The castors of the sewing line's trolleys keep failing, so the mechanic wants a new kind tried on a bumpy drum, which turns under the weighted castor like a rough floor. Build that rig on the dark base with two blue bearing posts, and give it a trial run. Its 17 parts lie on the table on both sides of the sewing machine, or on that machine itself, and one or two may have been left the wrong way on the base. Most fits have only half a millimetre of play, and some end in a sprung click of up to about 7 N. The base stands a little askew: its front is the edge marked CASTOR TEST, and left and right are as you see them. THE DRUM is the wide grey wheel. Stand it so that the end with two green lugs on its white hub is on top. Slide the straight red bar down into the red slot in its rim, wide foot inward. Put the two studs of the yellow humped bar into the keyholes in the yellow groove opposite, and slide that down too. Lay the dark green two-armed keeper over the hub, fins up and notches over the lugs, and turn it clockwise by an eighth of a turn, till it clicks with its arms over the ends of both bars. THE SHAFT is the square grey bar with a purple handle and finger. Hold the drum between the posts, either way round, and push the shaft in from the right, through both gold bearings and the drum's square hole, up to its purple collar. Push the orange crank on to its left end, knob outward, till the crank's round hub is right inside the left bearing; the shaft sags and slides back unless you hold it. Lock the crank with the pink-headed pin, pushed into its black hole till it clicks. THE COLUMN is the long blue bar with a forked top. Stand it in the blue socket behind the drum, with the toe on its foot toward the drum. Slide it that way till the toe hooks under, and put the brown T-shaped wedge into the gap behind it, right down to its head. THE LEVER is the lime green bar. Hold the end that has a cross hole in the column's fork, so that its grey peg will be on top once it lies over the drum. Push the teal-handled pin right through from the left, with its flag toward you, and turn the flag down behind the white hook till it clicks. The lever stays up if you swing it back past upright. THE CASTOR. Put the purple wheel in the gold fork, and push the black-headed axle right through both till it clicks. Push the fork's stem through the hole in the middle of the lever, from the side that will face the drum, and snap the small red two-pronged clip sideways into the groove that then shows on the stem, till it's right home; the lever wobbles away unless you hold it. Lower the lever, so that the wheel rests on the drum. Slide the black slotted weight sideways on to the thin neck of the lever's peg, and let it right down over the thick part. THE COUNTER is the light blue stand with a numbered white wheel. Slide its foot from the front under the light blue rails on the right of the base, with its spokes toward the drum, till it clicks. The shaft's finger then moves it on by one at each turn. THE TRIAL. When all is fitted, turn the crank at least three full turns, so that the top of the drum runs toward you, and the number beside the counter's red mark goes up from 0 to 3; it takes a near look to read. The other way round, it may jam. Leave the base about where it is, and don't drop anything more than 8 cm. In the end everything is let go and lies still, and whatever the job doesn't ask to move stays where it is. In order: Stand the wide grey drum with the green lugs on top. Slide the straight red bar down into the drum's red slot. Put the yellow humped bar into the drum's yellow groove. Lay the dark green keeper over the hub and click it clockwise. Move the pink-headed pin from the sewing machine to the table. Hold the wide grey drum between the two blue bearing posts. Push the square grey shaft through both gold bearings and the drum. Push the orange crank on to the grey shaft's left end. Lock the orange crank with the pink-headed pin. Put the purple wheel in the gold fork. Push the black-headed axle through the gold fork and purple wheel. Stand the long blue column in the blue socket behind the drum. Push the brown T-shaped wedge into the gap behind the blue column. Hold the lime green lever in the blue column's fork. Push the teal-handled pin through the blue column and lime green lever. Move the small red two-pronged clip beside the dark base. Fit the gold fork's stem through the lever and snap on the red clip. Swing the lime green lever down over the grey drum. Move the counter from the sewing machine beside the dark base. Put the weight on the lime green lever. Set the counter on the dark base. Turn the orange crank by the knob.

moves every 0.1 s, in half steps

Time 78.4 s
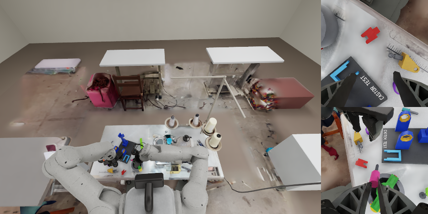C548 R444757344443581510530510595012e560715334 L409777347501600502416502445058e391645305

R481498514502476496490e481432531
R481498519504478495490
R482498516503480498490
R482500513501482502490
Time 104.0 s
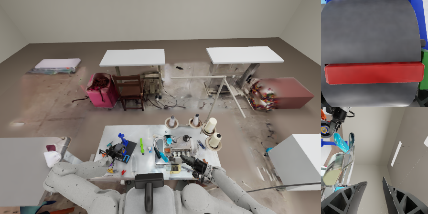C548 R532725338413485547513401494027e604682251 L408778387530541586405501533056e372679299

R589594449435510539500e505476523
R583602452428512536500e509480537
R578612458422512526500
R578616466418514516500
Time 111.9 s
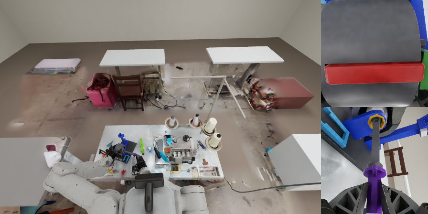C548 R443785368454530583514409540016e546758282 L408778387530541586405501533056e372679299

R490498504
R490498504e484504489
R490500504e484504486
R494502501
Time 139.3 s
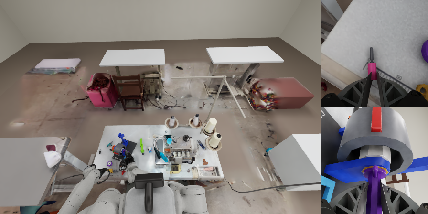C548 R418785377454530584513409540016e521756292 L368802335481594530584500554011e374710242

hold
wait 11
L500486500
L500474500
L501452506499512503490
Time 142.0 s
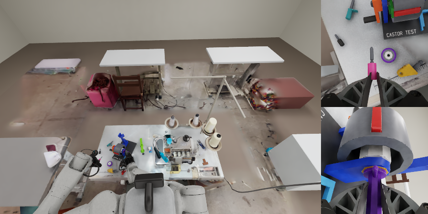C548 R418785377454530584513409540016e521756292 L375764349500594535588516455011e368687249

L512458535500578514490e491464539
L514478534501584516490e492472543
L513500532503584517490
L516508533508584516490
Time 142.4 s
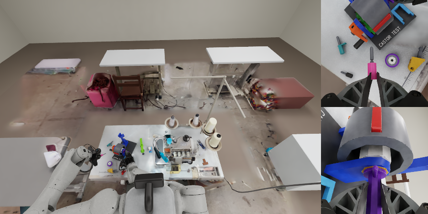C548 R418785377454530584513409540016e521756292 L379760357512593535543527414012e366684256

L514504538511582517490
L516504540512580516490
L517502542516580514490
L514502541518580514490
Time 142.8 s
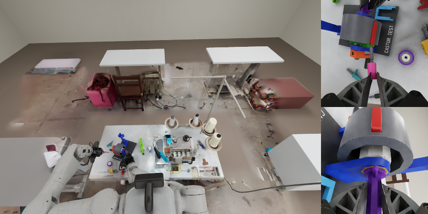C548 R418785377454530584513409540016e521756292 L382760364523591535483539410012e365686264

L515500543521580515490
L516500544524580516490
L516500544526580515490
L516502544528578515490
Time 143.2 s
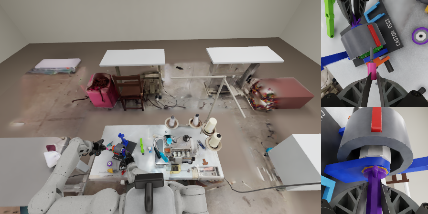C548 R418785377454530584513409540016e521756292 L386760373534588534432548445012e365688272

L516504544533576515490
L517512542536574515490
L518518540536576515490
L521522541539584518490
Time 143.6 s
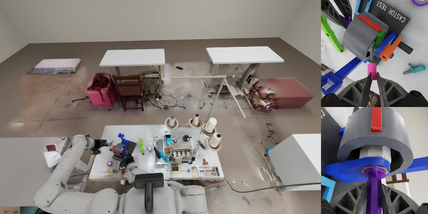C548 R418785377454530584513409540016e521756292 L389761380541583537414548487012e366690279

L523524544546594521490e513516563
L527530542549602521490e517520569
L530536533550610523490e523522578
L527538521542598521490e525522574
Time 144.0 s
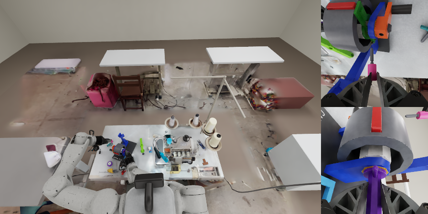C548 R418785377454530584513409540016e521756292 L393764390553576537420531551012e368693289

L521536511531576519490e523520563
L508532505513532509490
L499530498504508502490
L496522493
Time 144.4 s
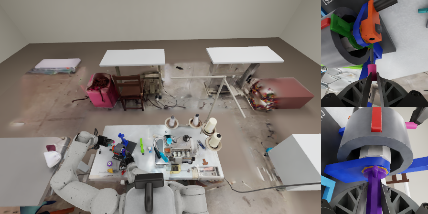C548 R418785377454530584513409540016e521756292 L394769390557576532433520572011e371696296

L498510497
hold
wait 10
L498502501
L496504500499500498490
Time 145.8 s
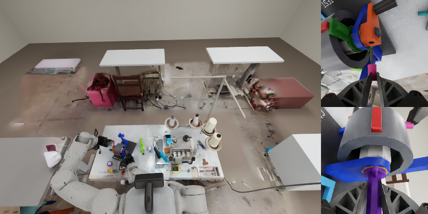C548 R418785377454530584513409540016e521756292 L394770390557576532433520572011e371696296

L496508498
L498510497496500498490
L500510496
L500510496
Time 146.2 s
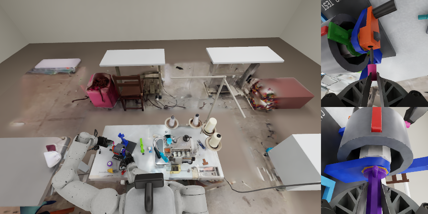C548 R418785377454530584513409540016e521756292 L393772390557576530433522571011e371697297

L500510496
L498510497
L498508497
L501508497
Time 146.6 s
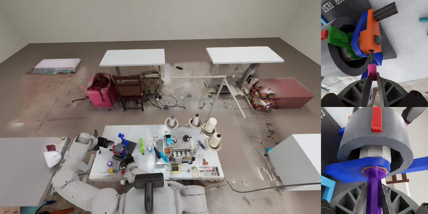C548 R418785377454530584513409540016e521756292 L393773389558576530434522572011e371697297

L499506498
L499504498
L499504498
L499504498
L499504498
L499504498
L499504498
L499504498
L499504498
L499504498
L499504498
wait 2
L498506497
L498508497
L497510495
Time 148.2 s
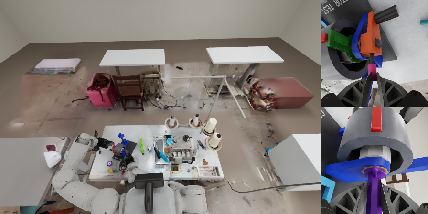C548 R418785377454530584513409540016e521756292 L393774389558576530434522571011e371697296

L498508497
L498508497502498499490
L498508497
L498508497
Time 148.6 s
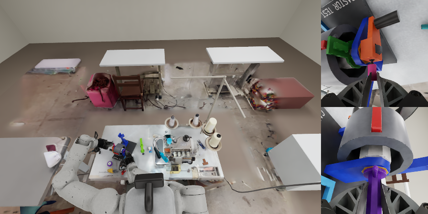C548 R418785377454530584513409540016e521756292 L393776388558576531433522571011e371698296

L498508497
L498508497
L498508497
L499504498
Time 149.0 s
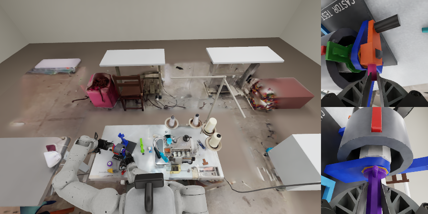C548 R418785377454530584513409540016e521756292 L393778387558575531433522571011e371698295

L499506498501500497490
L499506498
L499506498
L499506498
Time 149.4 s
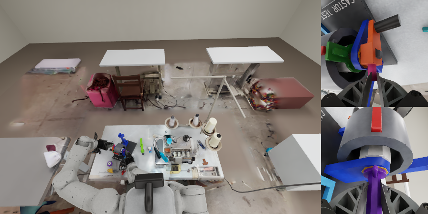C548 R418785377454530584513409540016e521756292 L393778387559574532433522571011e371699295

L499506498
L499506498
L499506498
L499506498
L499506498
L499506498
L498506497
L498506497
L499506498
L499506498
R496500500501500502514 L499502498498500501514
R496500500501500502514 L500500500500500500514
R500500500500500500511 L500500500500500500511
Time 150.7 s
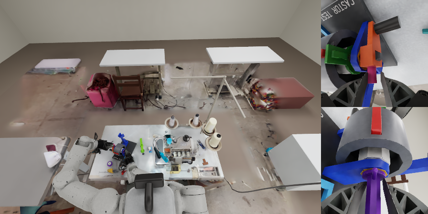C548 R417785377454529584514409539028e521756292 L392778387559575531433522571023e371699295

L501496502
R506496494 L493486497500500500506
R509496487 L484476493502500499506
R514492473 L476462480494500509508
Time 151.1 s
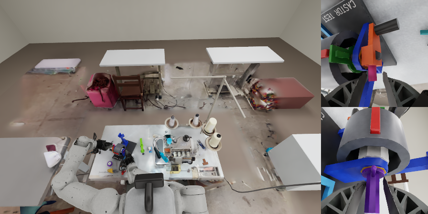C548 R418784375454529584514409539028e522756291 L390777385557576530433523571029e370698294

R510494478e517506494 L483472485494500509506e491482482
R511492472 L488460484495500510500
R513492475 L492474458475498535506
R511494476 L501476441461498558505
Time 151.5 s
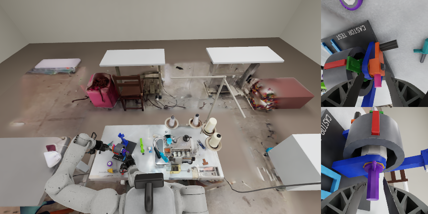C548 R421783371454529584514409539028e526757290 L386774378545587521428521566036e369694290

R506498487 L516478454468502551506
R500500493 L516482469478502537500
L510490468478500533505
L513492468475500532500
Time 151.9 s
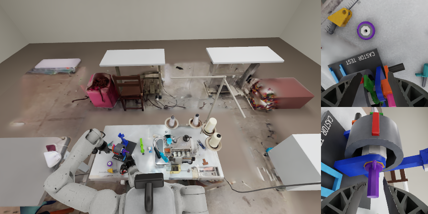C548 R421782370454529584514409539028e527757289 L388773368513599499422511562043e370688294

L510506470477500531500
L488514462477498538500e563354586
L470514455475496546505e580362594
L458516451475494551505e595386596
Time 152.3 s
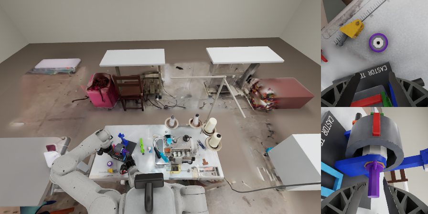C548 R421782370454529584514409539028e527757289 L391779361495598483420506560047e378673307

L459540464485498536508e567448569
L475568478494502513506
L488568481498500501509
L497546483497500499506
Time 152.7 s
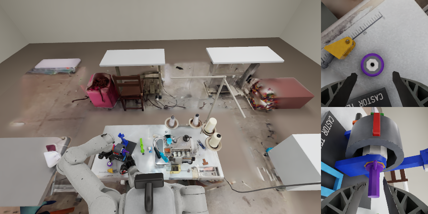C548 R421782370454529584514409539028e527757289 L385790356484596479420500560057e385670315

L502518496e517496515
L503504501e516488514
L499494506
L501496506
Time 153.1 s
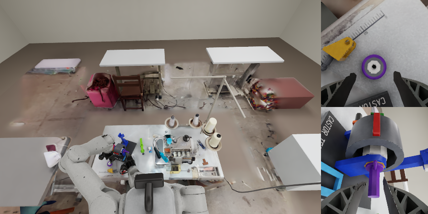C548 R421782370454529584514409539028e527757289 L385792355484596479420500560058e387670317

L502498503
L502498503
L502498503
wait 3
L499512498
L495524496502502499500
L491540489
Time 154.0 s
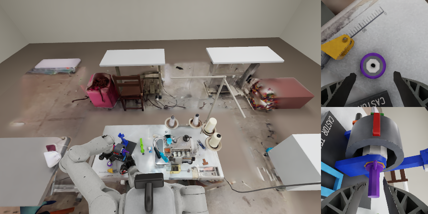C548 R421782370454529584514409539028e527757289 L385794356485597480421500561058e387671318

L490546488e518514522
L492542486e523510526
L487532487
L492520491498502501471
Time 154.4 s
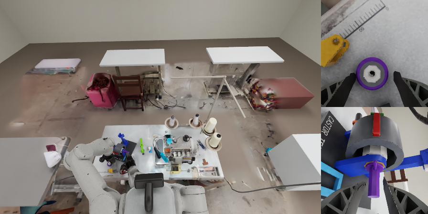C548 R421782370454529584514409539028e527757289 L384801354485597480421500561053e389674321

L496508493498502501471
L496502498500500500483
L496502498500500500487
L496502498500500500487
L496502498498500501487
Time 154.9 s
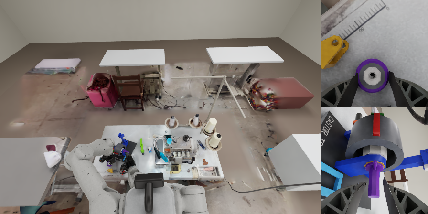C548 R421782370454529584514409539028e527757289 L384802354485597480421500561044e389674321

hold
hold
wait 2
L499490498
L499480498
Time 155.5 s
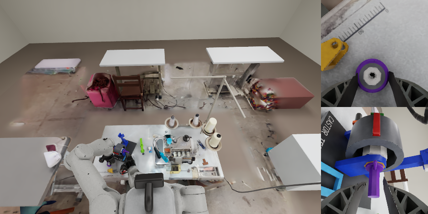C548 R421782370454529584514409539028e527757289 L384801354484597479421500561044e389673321

L499458494502508499490
L496444490502516499490
L489446479503536498490e503430475
L483454468503554498490e504428469
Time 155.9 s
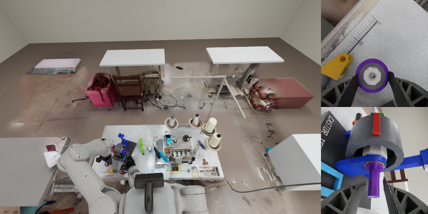C548 R421782370454529584514409539028e527757289 L382794351483597483431500572044e389665317

L474472450500566500490
L474492448502574499490
L476516447500566500490
L479532452499556503490
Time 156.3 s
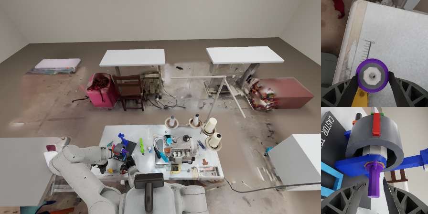C548 R421782370454529584514409539028e527757289 L376793341476597496480499598044e388657312

L490536466498542504490
L504536472497528502490
L511530491498514501490
L516524495e511518521
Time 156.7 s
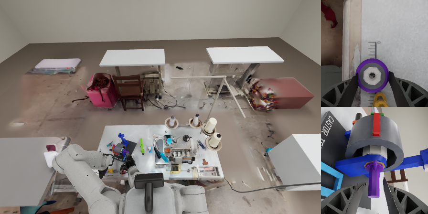C548 R421782370454529584514409539028e527757289 L376799336475597500497500600044e389659314

L512512504
L504502502
hold
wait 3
L502500503
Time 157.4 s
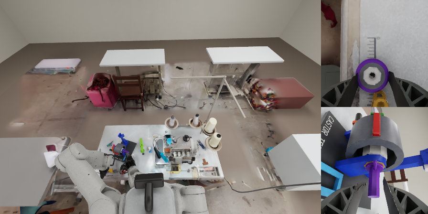C548 R421782370454529584514409539028e527757289 L378801337475597499497500600044e390661316

L505500504
L509500504
L511500503
L515502502
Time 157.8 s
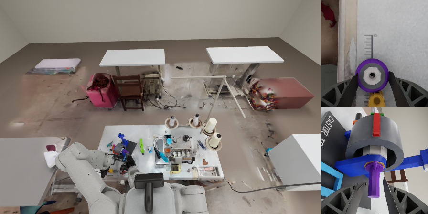C548 R421782370454529584514409539028e527757289 L379800338474597500497499600044e390661316

L517502501
L517502501
L515502502
L514502500
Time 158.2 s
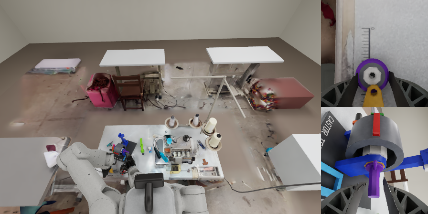C548 R421782370454529584514409539028e527757289 L382800339474597500497499600044e391661317

L514500500
L513500499
L512502500
L506502499
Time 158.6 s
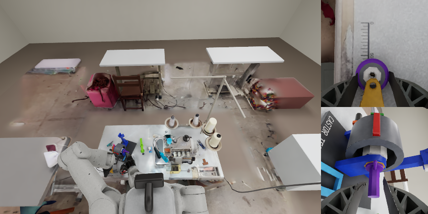C548 R421782370454529584514409539028e527757289 L384800339474597500497499600044e392661318

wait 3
L503502498
L506502499
L512500500
L513500501
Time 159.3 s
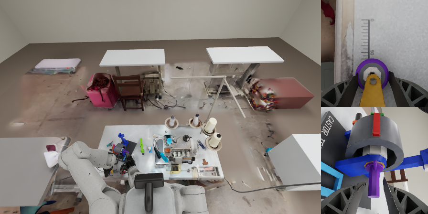C548 R421782370454529584514409539028e527757289 L385801339474597499497500600044e392661318

L513502501500502500490
L510502501
L504500500
L503500501
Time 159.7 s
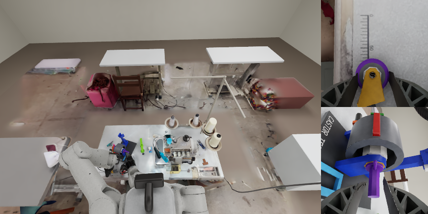C548 R421782370454529584514409539028e527757289 L387801339474597499498500600044e393661319

hold
hold
L497500499
L496500500
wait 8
L500500500499500498514
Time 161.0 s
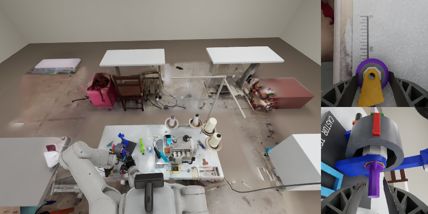C548 R421782370454529584514409539028e527757289 L386801339475597499498500600045e392661319

L500500500499500498514
L499500498500500500511
hold
hold
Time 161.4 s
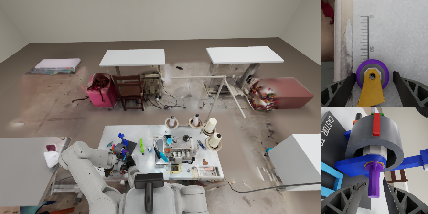C548 R421782370454529584514409539028e527757289 L386801339475597499498500600056e392661319

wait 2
L503490501
L507478500
L506460506503506505494
L502448511505512508494
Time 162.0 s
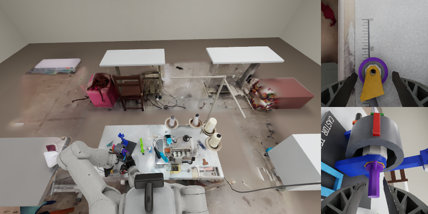C548 R421782370454529584514409539028e527757289 L387795339473596501500499600053e394658318

L482466523515532521493
L460488534525550532500
L455502526524560535495
L449506525523562537500
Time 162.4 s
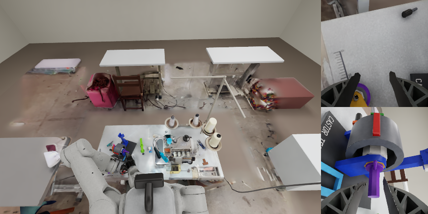C548 R421782370454529584514409539028e527757289 L379791348458585532538485591046e397658320

L448508523524562539495e521564548
L449512520525562541500e511584545
L457514510518550533500
L466516502510536524500
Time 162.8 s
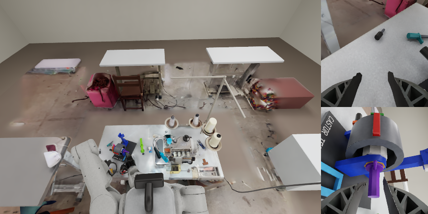C548 R421782370454529584514409539028e527757289 L370792355458565563574485565043e399672328

L470510509510530520500
L470508512512530519500e560580547
L475510516511532521495
L477514517509532522495
